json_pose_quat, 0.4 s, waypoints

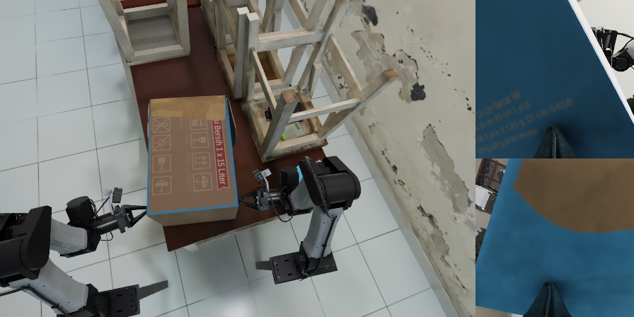R 236 -147 211, 10 99 -11, 43 -14 -89, 0. L 258 167 214, 24 -95 -20, -48 -30 83, 0. Camera 46 -36 1065, 37 -14 -92, -18 -98 7
{"right": {"position": [0.236, -0.147, 0.211], "rotation": [0.641, -0.734, -0.130, -0.185], "gripper": 0.000}, "left": {"position": [0.258, 0.167, 0.214], "rotation": [0.580, 0.764, -0.122, 0.253], "gripper": 0.000}}

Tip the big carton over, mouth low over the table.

{"right": {"position": [0.241, -0.147, 0.216], "rotation": [0.631, -0.734, -0.145, -0.207]}, "left": {"position": [0.257, 0.168, 0.214], "rotation": [0.579, 0.765, -0.122, 0.255]}}
